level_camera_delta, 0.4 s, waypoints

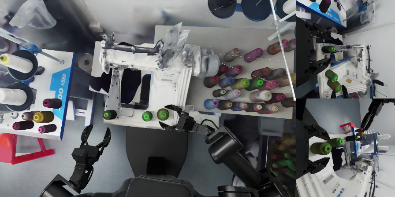R 36 927 -24, -76 59 29, 35 0 94, 75. L -273 856 -84, 14 59 80, 98 0 -18, 75. Camera 1202, -5 100 7, 100 5 0

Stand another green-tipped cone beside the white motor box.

R554481497500501500499 L500500500500500500501
